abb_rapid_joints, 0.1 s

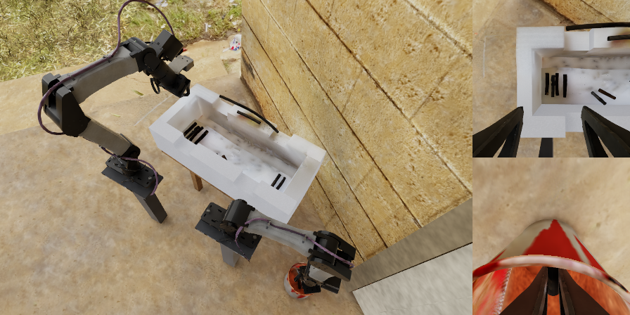R joints -83 181 84 14 -3 -27, 54 -549 99, 7 -11 -99, -82 -57 0, 10. L joints -12 71 68 -61 -3 -6, 280 158 669, 42 -4 -91, -10 -100 0, 60. Camera -252 -374 1401, 45 26 -85, 50 -87 0
T_ROB_R: MoveAbsJ [-82.5,180.7,83.5,14.1,-3.3,-27.1], vmax, fine, tool0;
T_ROB_R: g_MoveTo 10.1;
T_ROB_L: MoveAbsJ [-12.4,71.1,67.6,-61.5,-3.3,-6.3], vmax, fine, tool0;
T_ROB_L: g_MoveTo 60.1;

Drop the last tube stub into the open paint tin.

T_ROB_R: MoveAbsJ [-82.5,183.2,84.5,14.6,-3.3,-27.1], vmax, fine, tool0;
T_ROB_R: g_MoveTo 26.2;
